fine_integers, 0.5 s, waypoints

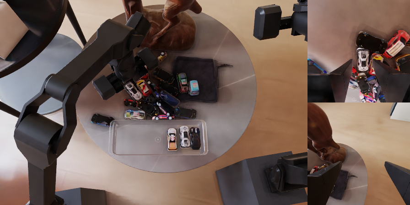R 351 -305 283, 77 2 -63, 2 -100 -1, 86. L 341 61 46, 0 0 -100, 46 -89 0, 40. Camera 15 40 748, 34 -6 -94, -17 -99 0
35142,-30531,28336,-28237,-268,-13365,8585,34145,6140,4600,30509,7346,-29,3951

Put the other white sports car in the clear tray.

35132,-30546,28346,-28242,-261,-13373,8600,33423,5961,1599,30546,7195,-30,3671
